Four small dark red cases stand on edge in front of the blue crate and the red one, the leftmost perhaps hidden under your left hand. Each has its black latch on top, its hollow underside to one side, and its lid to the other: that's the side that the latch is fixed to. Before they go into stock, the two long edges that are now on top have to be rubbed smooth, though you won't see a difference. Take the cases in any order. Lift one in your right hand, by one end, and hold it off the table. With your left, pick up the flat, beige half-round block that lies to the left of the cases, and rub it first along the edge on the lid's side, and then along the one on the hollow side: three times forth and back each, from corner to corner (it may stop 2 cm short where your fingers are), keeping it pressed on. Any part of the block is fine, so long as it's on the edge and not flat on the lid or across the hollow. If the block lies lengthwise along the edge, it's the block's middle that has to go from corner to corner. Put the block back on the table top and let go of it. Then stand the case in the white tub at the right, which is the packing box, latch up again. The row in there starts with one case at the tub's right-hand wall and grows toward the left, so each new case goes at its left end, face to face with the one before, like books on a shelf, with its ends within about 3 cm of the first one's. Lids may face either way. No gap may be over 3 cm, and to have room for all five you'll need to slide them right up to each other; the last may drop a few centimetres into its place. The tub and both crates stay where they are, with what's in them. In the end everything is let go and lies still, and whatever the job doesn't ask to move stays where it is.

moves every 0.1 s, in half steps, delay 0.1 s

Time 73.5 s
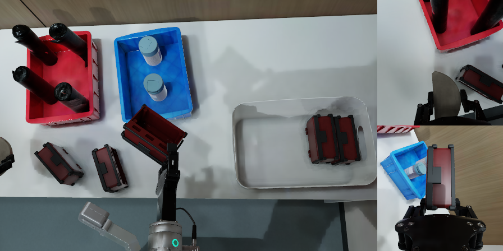C574 R474662278497535594461586467046e545607193 L372682278510585551599498483046e331594180

R538498499487514517490 L481574493492506505500
R540498499487514517490 L488576495494504502500
R538498499487514517490 L498576496e515542513
R538496501487514515490 L500574494e515544511
R544496501485516519490e528506474 L502572494
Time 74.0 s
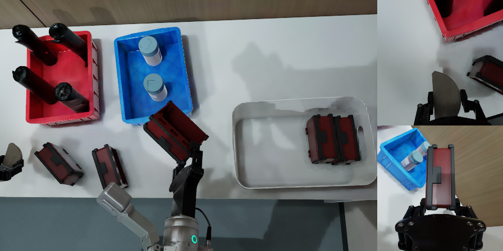C574 R484661278503546589444575464046e551606188 L369700278510587548598500480046e335600184

R556494500484518523490e532506468 L502568498
R564498499482522523490 L502554496
R562496502482522523490 L500538494
R562494502482520523490 L500518498
R568492503484522523490 L502510498
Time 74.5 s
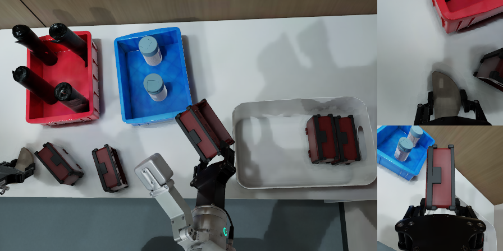C574 R497660278507560580425555465046e558606182 L369712278510587548598499480046e338607186

R569492505484522523490 L502504498
R568494503484522523490
R575496505484522523490
R575498505482522523490
R579500504484522523490
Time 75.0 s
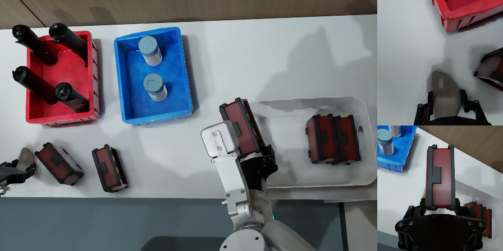C574 R514660278506573568409532474046e563603175 L369712278510587548598499480046e338607187

R577498504486520523490
R556502502489514515490
R554502502489514513490
R560506500485514519490
R560502504489514515490
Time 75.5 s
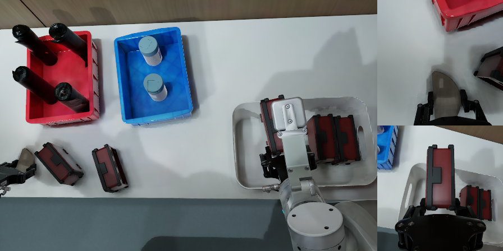C574 R530660278502582557402513484046e566601171 L369712278510587547598499480046e338607187

R548514503493512511490
R534524500493510513490
R536528497491510511490
R532526498493508509490
R516518499494504504490
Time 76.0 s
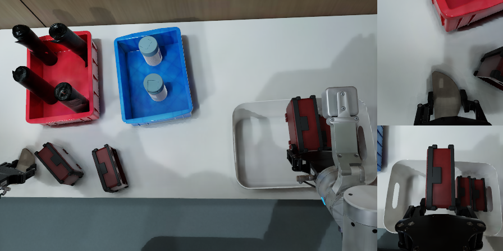C574 R541664279499586551400502494046e567601170 L369712278510587547598499480046e338607187

R506520498
R500522496
R500524496
R500522496
R500522496
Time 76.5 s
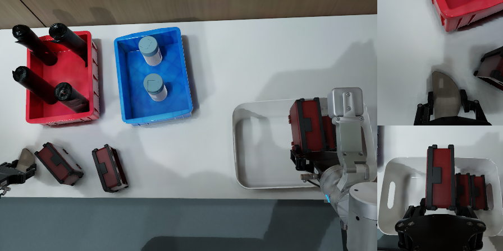C574 R543667279499586550400501495046e566602171 L369712278510587547598499480046e338607187

R500522496
R500520496
R500514496 L500500500500500500514
R500510496e500492500 L500500500500500500514
R498506498e500490502 L500500500500500500511
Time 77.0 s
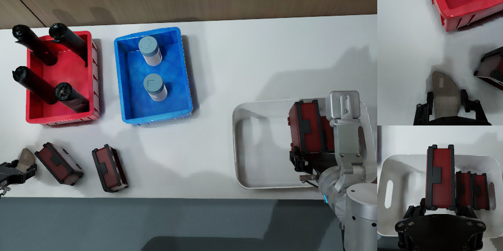C574 R543670279498587550400501495046e566602171 L369712278510587547598499480052e338607187

hold
hold
R500504498
hold
hold
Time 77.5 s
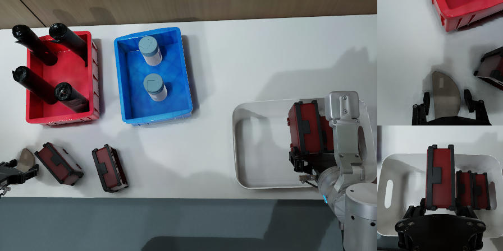C574 R543671279498587550400501495046e566601171 L369712278510587547598499480059e338607187

hold
hold
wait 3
R500520500 L500496500
R500542500 L500492498
R500566496 L498488498498500502500
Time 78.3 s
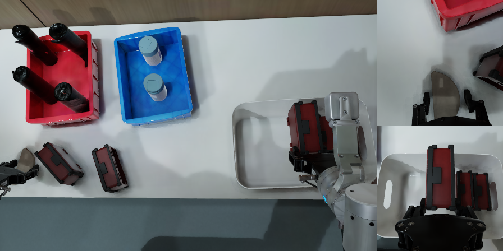C574 R543673279498586550400501495046e566602171 L370712277511587547598499480059e338607186

R498576496 L496488500
R500566496 L498490502
R500564496 L496492500
R500570498 L498492500498498500500
R500562494 L498492500
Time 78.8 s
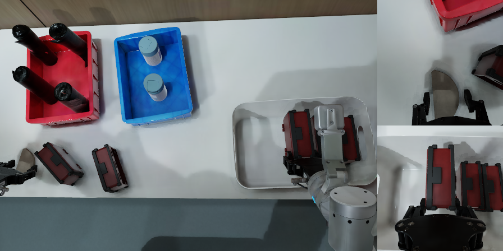C574 R543689280498586550400501495046e564607173 L369710277510588546598500479059e338606186

R500552496 L498494502
R500548500 L500496502
R498542496 L498496502
R500530496 L498496502
R500514498500500500514 L498496502
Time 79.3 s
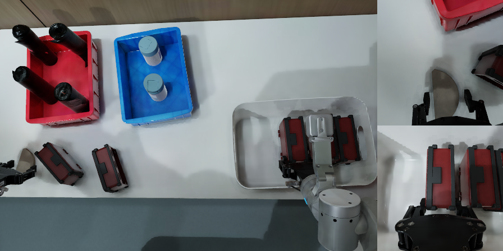C574 R543701279498587550400501495046e562611175 L369710277510588546598500480059e337606186

R500506498500500500509
R500502498500500500507
hold
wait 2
R498494506499500488506
R497486514500500478506
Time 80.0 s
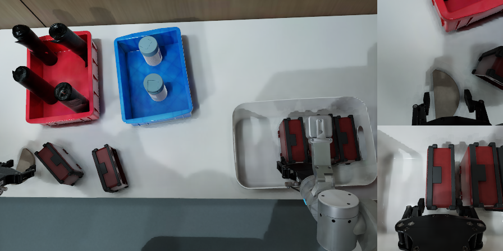C574 R543702279500587550400502496054e560612176 L369709277510588546598500480059e337605186

R488480529500498472511e474512528
R495482536498500468509e463516539
R495488544498502468511
R499490546498500468507
R507490540498500478505
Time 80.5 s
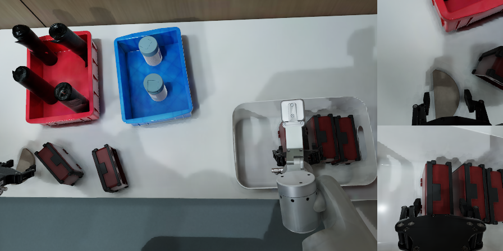C574 R543698288526584548405532496068e552614185 L369709277510588546598500480059e337605186

R516492531497502486500
R529494518497502492500
R527496512
R530498504
R526498502
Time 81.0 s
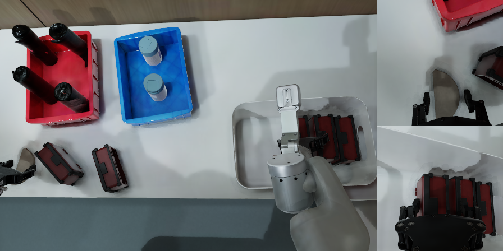C574 R548698292531583547407538495069e547614190 L369709277510588546598500480059e337605186

R518496503
R510496503
R496472498
R484448495500500500500
R480428495500494506500
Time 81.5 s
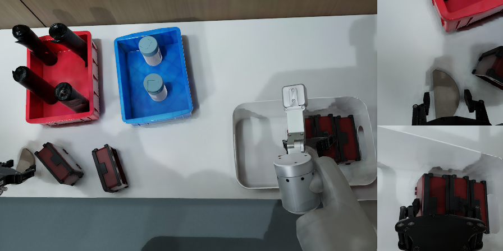C574 R550695291532583546408538495069e548612189 L369709277510588546598500480059e337605186

R482424495501490510500
R489422493501492512500
R490450499501496508500
R484454495501494508500
R469446486497490510500
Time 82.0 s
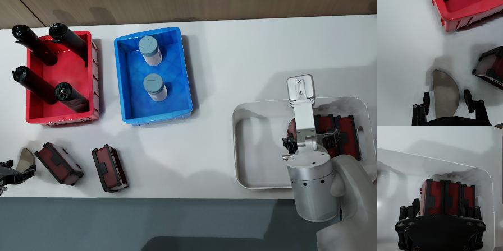C574 R546680289523585547406531490069e555606185 L369709277510588546598500480059e337605186

R469430488499490512500
R451450488501492510500
R439472482501494508500
R426484479498492506500
R430494479498494506500e498488504
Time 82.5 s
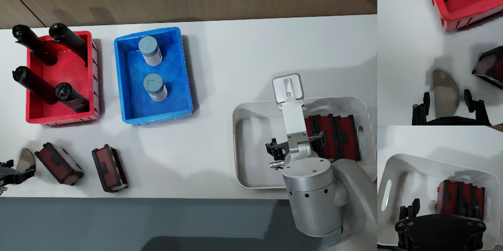C574 R532670284512588547404522482069e558602182 L369709277510588546598500480059e337605186

R428502479498494504500e495488508
R430502481500494502500
R453500489
R453504487500496504500
R441504484498496504500
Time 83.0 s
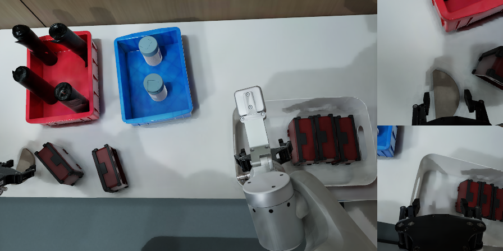C574 R519670280507588547404519479069e557601184 L369709277510588546598500480059e337605186

R424506479498494504500
R453502489
R453504487500496504500
R441504484e487494515
R424506477498494504500e481494519
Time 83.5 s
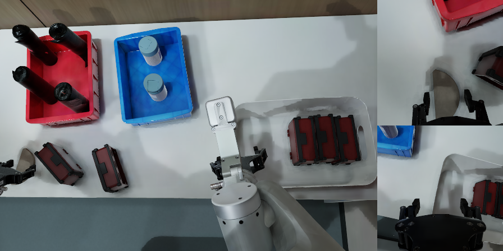C574 R503672276503589546404515476069e554602186 L369709277510588546598500480059e337605186

R455500487
R455500489500498502500
R441502484500498504500
R424506477498494506500
R455506487
